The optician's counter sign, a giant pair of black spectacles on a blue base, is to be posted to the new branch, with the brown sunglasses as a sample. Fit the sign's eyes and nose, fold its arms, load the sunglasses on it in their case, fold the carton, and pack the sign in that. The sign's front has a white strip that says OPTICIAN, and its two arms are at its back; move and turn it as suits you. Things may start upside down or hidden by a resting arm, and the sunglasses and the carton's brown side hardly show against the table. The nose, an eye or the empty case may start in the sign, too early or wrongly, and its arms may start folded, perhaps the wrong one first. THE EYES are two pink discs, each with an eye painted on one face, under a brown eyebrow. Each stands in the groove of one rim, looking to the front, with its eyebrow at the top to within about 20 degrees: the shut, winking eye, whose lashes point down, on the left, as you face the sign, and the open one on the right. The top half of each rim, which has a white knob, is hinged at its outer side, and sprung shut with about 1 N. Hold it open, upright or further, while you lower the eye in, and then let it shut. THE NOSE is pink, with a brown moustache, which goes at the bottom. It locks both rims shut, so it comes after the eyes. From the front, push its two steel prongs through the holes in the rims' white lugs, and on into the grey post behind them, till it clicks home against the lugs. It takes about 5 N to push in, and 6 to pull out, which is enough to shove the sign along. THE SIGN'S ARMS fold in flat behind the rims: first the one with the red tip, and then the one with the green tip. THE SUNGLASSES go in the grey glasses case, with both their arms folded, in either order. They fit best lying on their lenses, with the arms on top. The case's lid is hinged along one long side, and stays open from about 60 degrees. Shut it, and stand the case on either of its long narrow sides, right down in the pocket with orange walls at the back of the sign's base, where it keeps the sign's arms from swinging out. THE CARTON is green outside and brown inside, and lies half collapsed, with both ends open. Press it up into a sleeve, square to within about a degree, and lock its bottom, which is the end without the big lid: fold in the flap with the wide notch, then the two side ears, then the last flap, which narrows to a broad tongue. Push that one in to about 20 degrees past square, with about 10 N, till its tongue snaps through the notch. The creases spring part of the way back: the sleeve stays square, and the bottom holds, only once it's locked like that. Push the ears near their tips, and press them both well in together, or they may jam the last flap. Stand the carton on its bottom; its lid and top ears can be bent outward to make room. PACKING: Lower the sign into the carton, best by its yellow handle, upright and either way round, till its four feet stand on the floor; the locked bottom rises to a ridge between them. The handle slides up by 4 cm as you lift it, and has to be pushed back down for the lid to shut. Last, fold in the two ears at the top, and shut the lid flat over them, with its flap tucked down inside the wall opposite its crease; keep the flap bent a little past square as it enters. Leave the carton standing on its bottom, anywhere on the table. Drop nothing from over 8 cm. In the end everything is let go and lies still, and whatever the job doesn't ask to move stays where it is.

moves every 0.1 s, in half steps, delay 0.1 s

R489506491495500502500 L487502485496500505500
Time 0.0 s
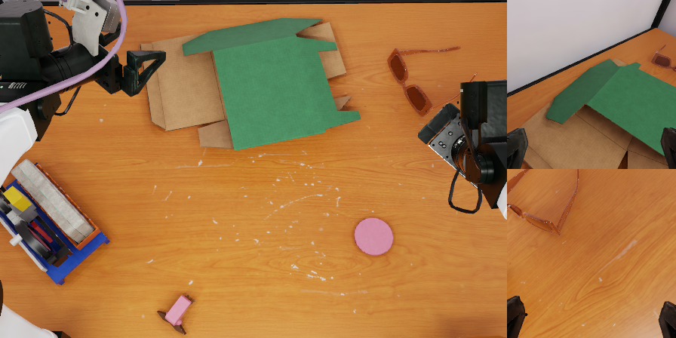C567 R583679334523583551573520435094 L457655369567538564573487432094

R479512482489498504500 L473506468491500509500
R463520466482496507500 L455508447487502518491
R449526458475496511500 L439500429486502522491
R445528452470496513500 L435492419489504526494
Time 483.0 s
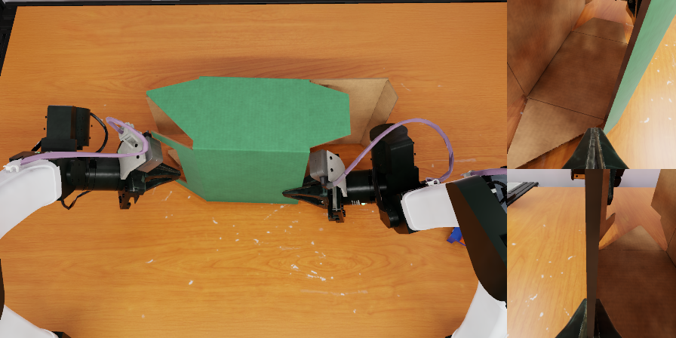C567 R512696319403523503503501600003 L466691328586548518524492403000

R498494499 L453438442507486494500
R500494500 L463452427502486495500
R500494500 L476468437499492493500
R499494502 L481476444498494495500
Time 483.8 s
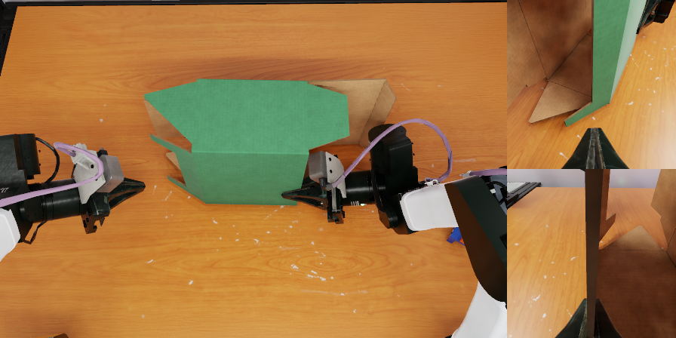C567 R511696319403523502502501600003 L455682318582547534539498408000

R501494503 L496488470496500494500
R501496503 L499488469496500494500
R501496503 L498486471498500495500
R500498504 L496482470501500494500
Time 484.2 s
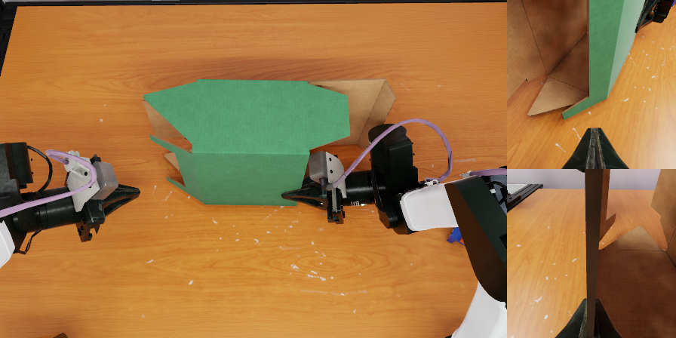C567 R511695319403522501502502600003 L453681315581547535541497409000

R500498504 L494484469501500494500
R500498504 L497486472499500493500
R500498504 L502490477499502493500
R502500505 L505490478499504493500
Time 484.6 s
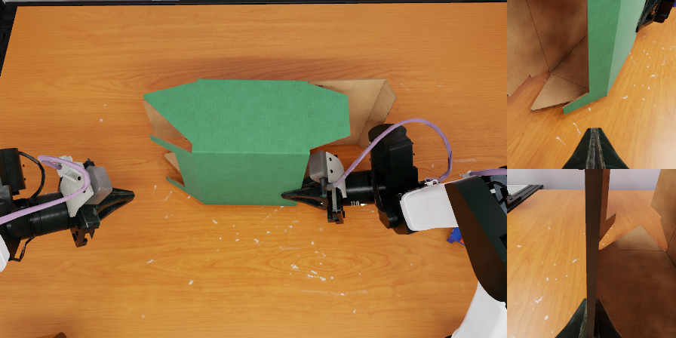C567 R511695319402522501502502600003 L452680313580547538544498410000

R500500504 L505490483499504493500
R500500504 L505490483499504493500
R502500505 L505490483501504494500
R502500505 L505488485501504494500
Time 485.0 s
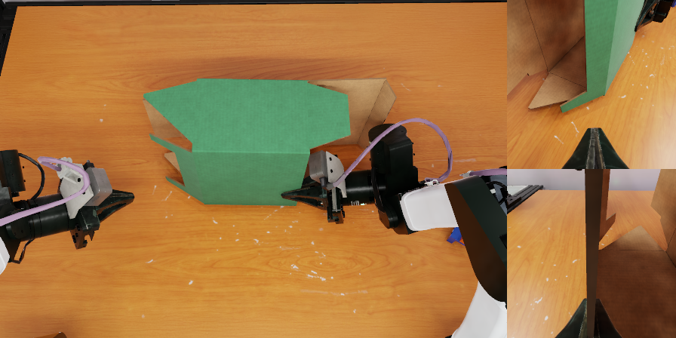C567 R511695319402522501502502600003 L452680313580547538544498410000

R500500504 L505490485501504494500
R501500503 L505488485501504494500
R501500503 L505488485501504494500
R502500505 L505488485501504494500
R502500505 L505488485501504494500
R501500503 L505488485501504494500
L506488487501504494500
R502500505 L507490490501504494500
R502500505 L507490490501504494500
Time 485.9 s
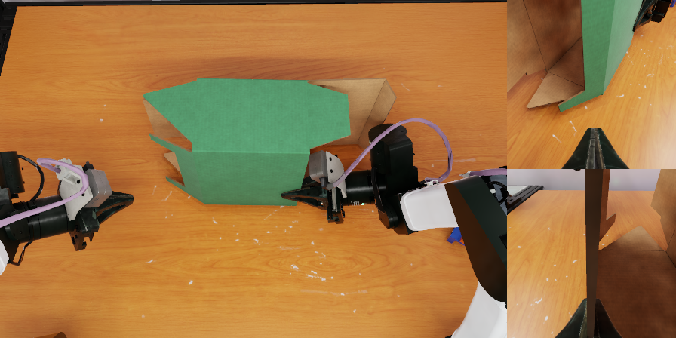C567 R511695319402522501502502600003 L452680312580547537544497410000

R502500505 L506490492501504494500
R502500505 L506490492501504494500
R500500504 L506490492501504494500
R500500504 L506490492501504494500
R500500504 L506490492501504494500
R502500505 L504490491501504494500
R500500504 L502492495
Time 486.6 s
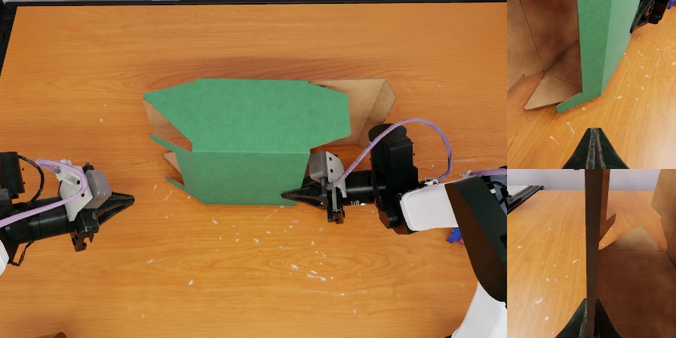C567 R511695319402522501502502600003 L452680312581546537543497410000

R501500503 L501494498
R501500503 L500496500
R501502503
R501502503
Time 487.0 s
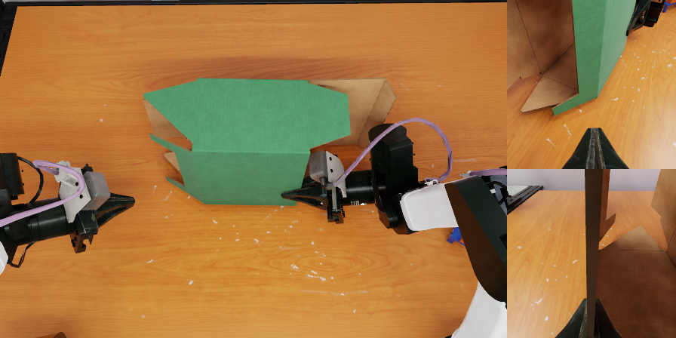C567 R511695319402522501502502600003 L452679311582545536542496409000

R501502503
R501502503
R501502503
R501502503
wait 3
L505510509
L510522517502500501500
L520544533504500500500
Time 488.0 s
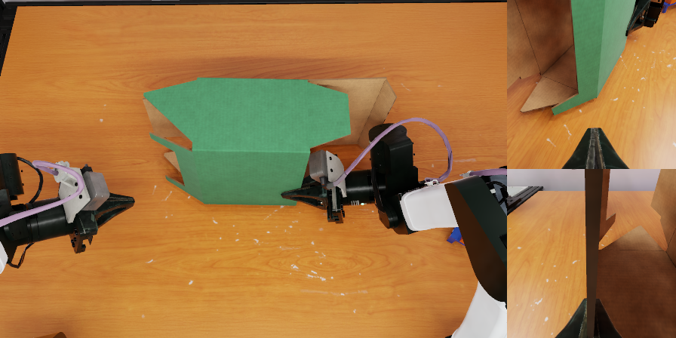C567 R511695319402522501502502600003 L452679311582544536542497409000

L527568543
L523560537
L518554543506494501500
L512544547512492503500
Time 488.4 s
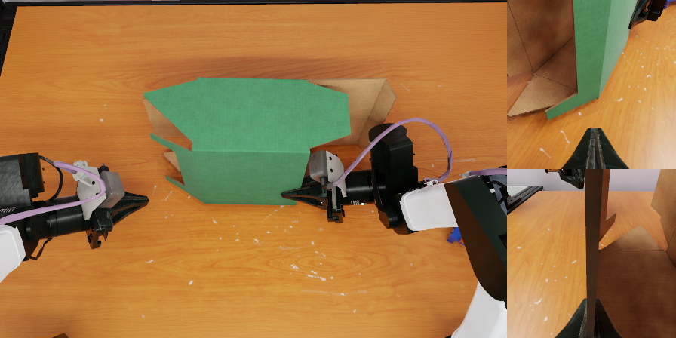C567 R511695319402522501502502600003 L456687314584543533539494408000

L514548543509494504500
L510542537507494505500
L510532533507492505500
L511528525506492507500
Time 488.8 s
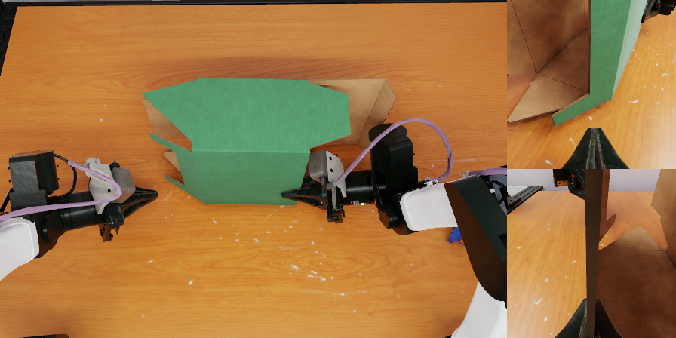C567 R511695319402522501502502600003 L458692318585541534539497408000

L513530519502492505500
L511530516500492504500
L508528517500492504500
L505524513500492504500
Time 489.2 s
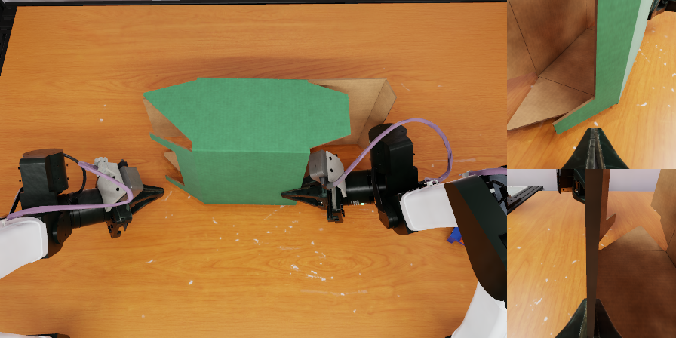C567 R511695319402522501502502600003 L461695321584540535539499408000

L506522511499492506500
L509522509499492506500
L509524509498492505500
L506522507498492505500
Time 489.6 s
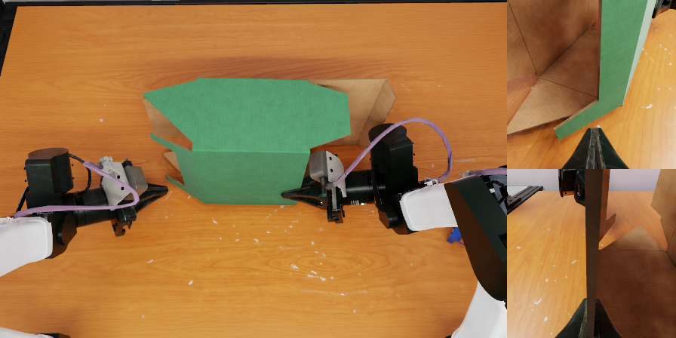C567 R511695319402522501502502600003 L462696322584540536539500408000

L499520506498492505500
L498516505498492505500
L498516504498492505500
L499516502498492505500
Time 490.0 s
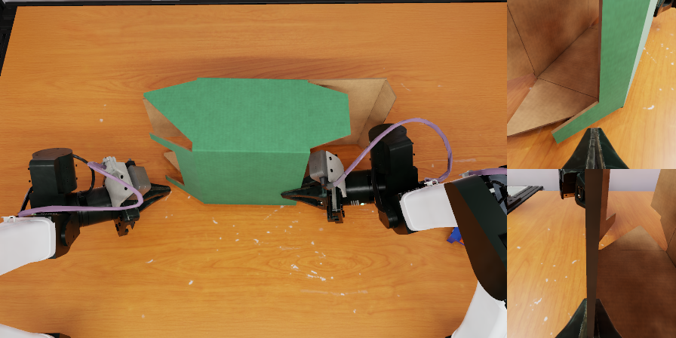C567 R511695319402522501502502600003 L463697322584540536539500408000

L499516502498494505500
L497516501498494505500
L497516501498494505500
L499514502498494505500
L499514502498494505500
L497514501498494505500
L497514501498494505500
L497514501498494505500
L499514502498494505500
L497516501498494505500
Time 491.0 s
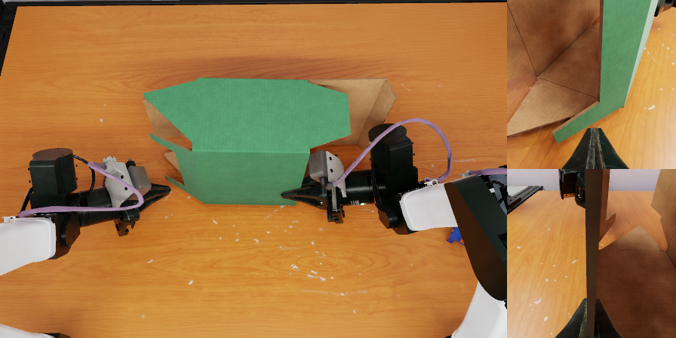C567 R511695319402522501502502600003 L463697322584540536539501408000

L499514502497494503500
L499512502497494503500
L499512502497494503500
L499512502
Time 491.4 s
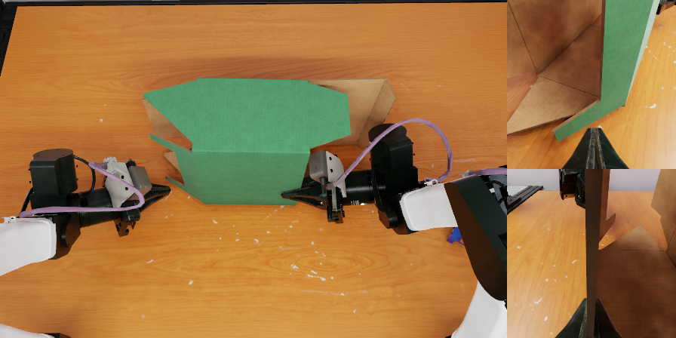C567 R511695319402522501502502600003 L463697322584541537540500408000

L500512500
L500510500
L500510500
L499510502
L499510502
L499510502
L499510502
L499510502
L500510500
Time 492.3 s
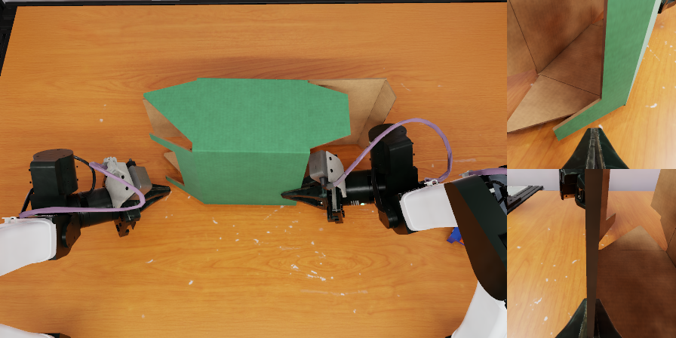C567 R511695319402522501502502600003 L462698322583541537541500409000

L500506500
hold
hold
hold
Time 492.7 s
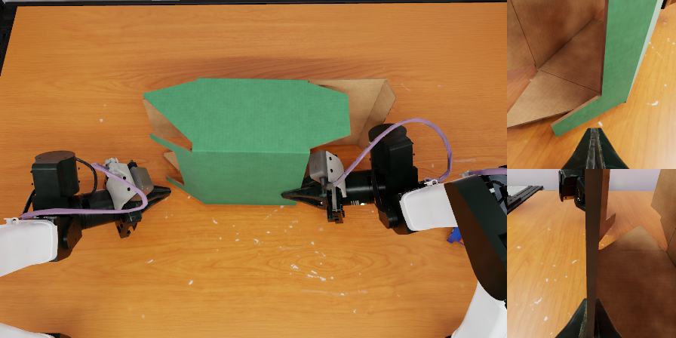C567 R511695319402522501502502600003 L462699322582543538542499409000

L503500508503502499500
L507500514
L513502525503504499500
L519496537505506498500
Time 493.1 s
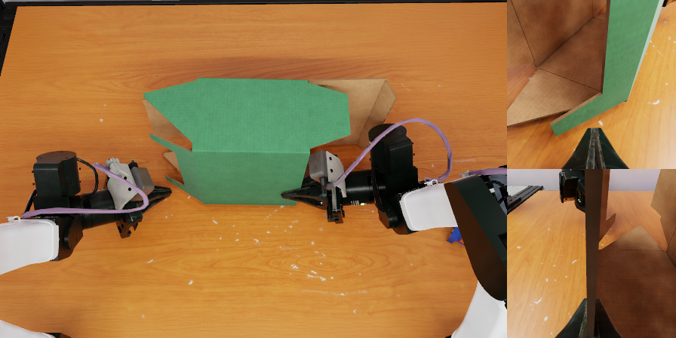C567 R511695319402522501502502600003 L463700322582543537542498409000

L522488549507508499500
L525484553508510497500
L527482547508512497500
L532484542506514496500
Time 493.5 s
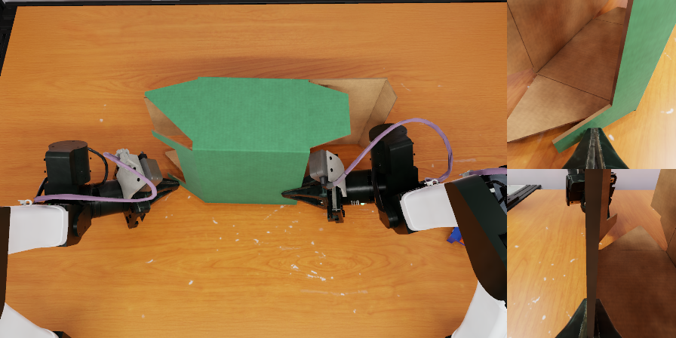C567 R511695320403522503503502600003 L466702327584543534538498408000

R498496495 L537482536507516494500
R497496492 L543480532508516492500
R497496492 L547480523508518492500
R497494492499494502498 L549480517508518492500
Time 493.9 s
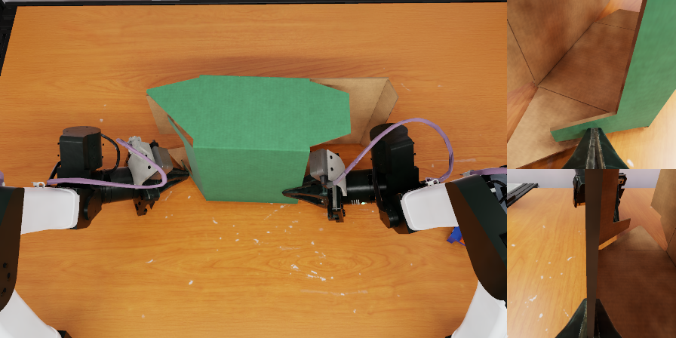C567 R512696320403523504504502600003 L470702332585543530534498406000

R496494494499494502498 L552478512506520492500
R496494494499494502498 L553478508506520492500
R497494492501494503498 L549478504506518492500
R497494492503494503498 L545478502506516492500
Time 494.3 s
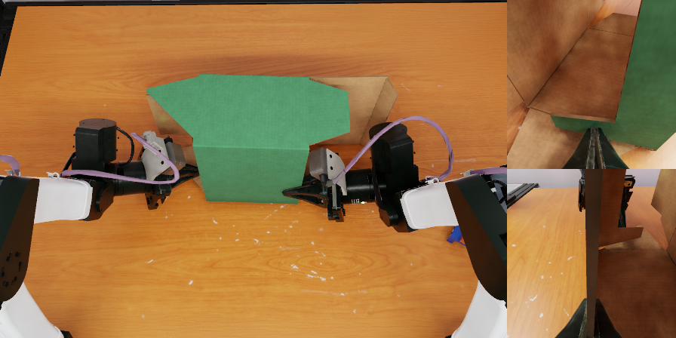C567 R512696320403523503504503600003 L475703333587543526529499404000

R497494492503496503498 L532476501506512492500
R497494492503496503498 L525476502506510492500
R497494492503496503498 L507474503505508493500
R497494492503496503498 L494472504505508493500
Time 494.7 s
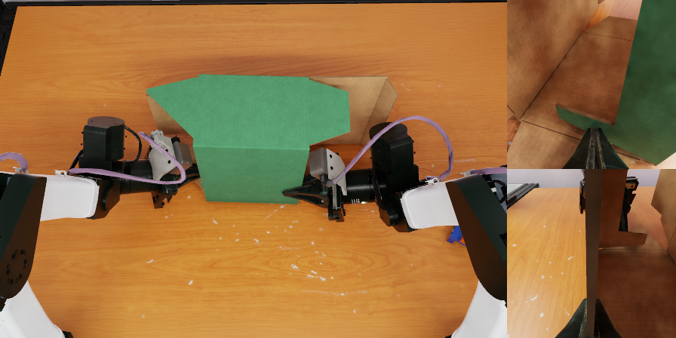C567 R512696320403523503504503600003 L478703333588542524527498404000

R497494492503496503498 L467466505504504495500
R497494492503496503498 L442460507503502497500
R497494492503496503498 L422454507505500498500
R497494492 L417444509509500500500
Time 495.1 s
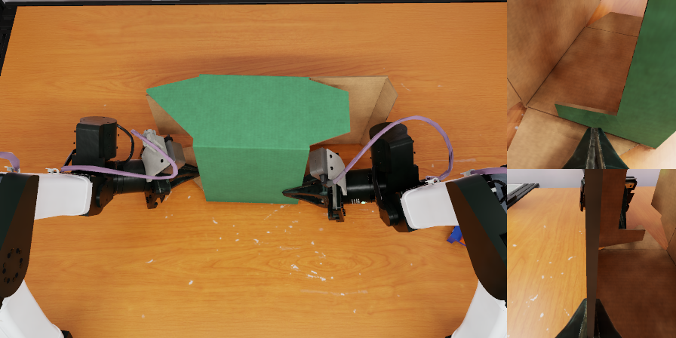C567 R512696320403523503504503600003 L473703334587543524529496404000

R496496494 L421448506509500500500
R498496495 L429458502506500501500
L449468497
L460472497504500500500
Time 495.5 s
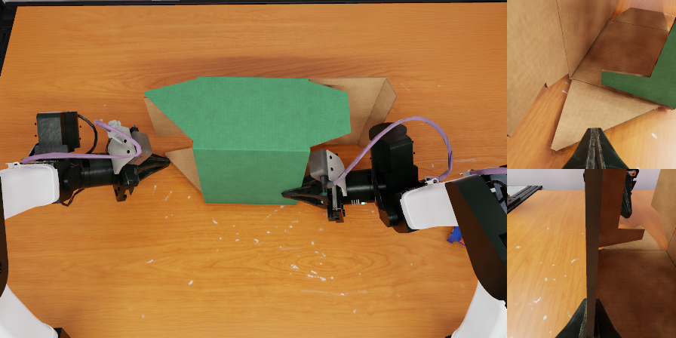C567 R511695319402522501502503600003 L460699336584545530534498406000

L467472501506498501500
L467472505506496501500
L465472509508494501500
L469472510508496501500
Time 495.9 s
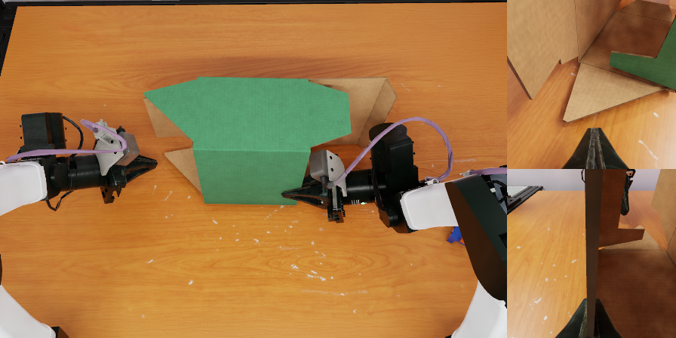C567 R511695319402522501502503600003 L455700336583547531537497407000

L474474510507496503500
L475474511507496503500
L475474513509496504500
L474474515509496504500
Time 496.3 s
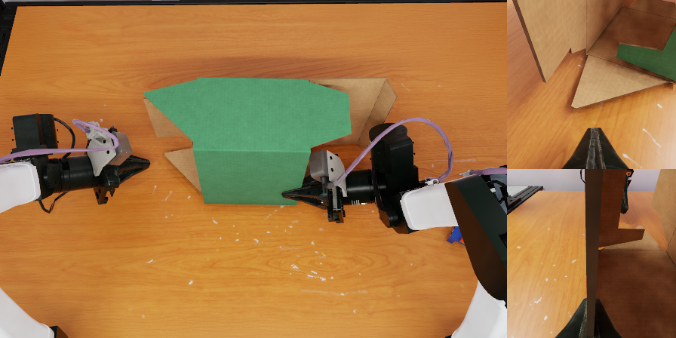C567 R511695319402522501502502600003 L452700336582547533540496408000

L476474515509496504500
L483472514509498504500
L488472512509500504500
L491472511509500504500
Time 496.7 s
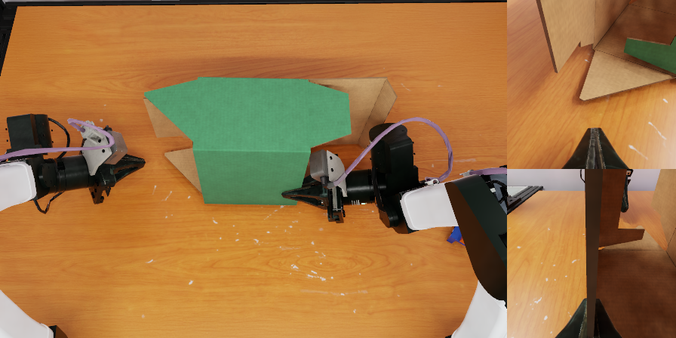C567 R511695319402522501502502600003 L449700337580548535542496409000

L491472509510500502500
L491472509510500502500
L491472509510502502500
L491472509510502502500
L491472509510502502500
